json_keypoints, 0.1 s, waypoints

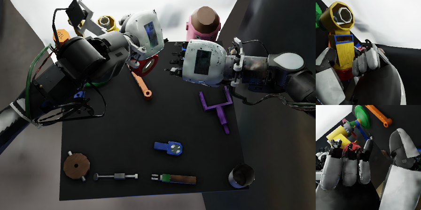R 519 -95 142, -12 33 -94, -19 -93 -30, 43, tips 41 100 63, 44 32 69, 24 70 -1, 38 69 -17, 50 68 -32. L 565 52 201, 20 21 -96, 62 -79 -4, 40, tips 22 -100 77, 22 -32 79, 20 -72 15, 37 -71 4, 53 -69 -8. Camera 150 -3 854, 37 -2 -93, -3 -100 0
{"right": {"points": [533.5, -134.7, 254.6, 524.8, -65.8, 151.8, 512.7, -124.2, 132.7], "thumb": [41.4, 100.0, 62.6], "index": [43.8, 32.1, 68.9], "middle": [23.6, 69.5, -0.9], "ring": [38.0, 69.5, -16.5], "little": [49.8, 67.9, -31.9]}, "left": {"points": [540.2, 26.4, 316.1, 583.0, 28.2, 200.1, 546.1, 75.2, 202.6], "thumb": [21.9, -100.0, 77.2], "index": [21.6, -32.1, 78.7], "middle": [20.2, -72.3, 15.2], "ring": [37.0, -70.7, 3.6], "little": [53.2, -68.6, -7.9]}}

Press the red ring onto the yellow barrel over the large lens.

{"right": {"points": [533.4, -135.0, 254.9, 524.5, -67.2, 151.8, 513.2, -123.1, 133.4], "thumb": [41.4, 100.1, 62.7], "index": [43.8, 32.0, 68.9]}, "left": {"points": [540.3, 29.0, 310.8, 570.0, 45.8, 195.3, 557.6, 61.4, 196.1], "index": [21.6, -32.2, 78.7]}}
